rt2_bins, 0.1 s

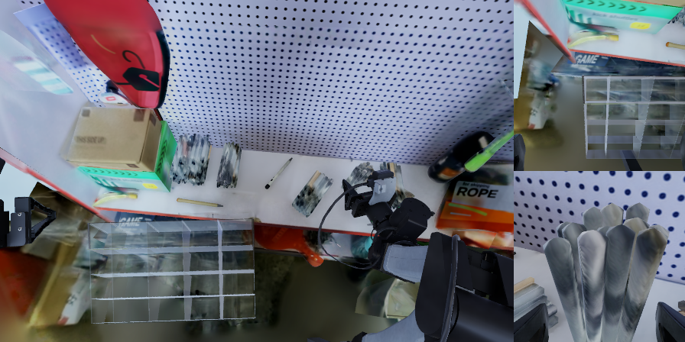R 410 -323 74, 95 16 -26, 17 -99 1, 72. L 266 358 297, 45 -1 -89, 0 -100 1, 98. Camera 108 -30 706, 48 -2 -88, -5 -100 0

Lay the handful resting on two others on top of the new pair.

0 128 128 128 128 128 128 68 128 128 128 128 128 128 0
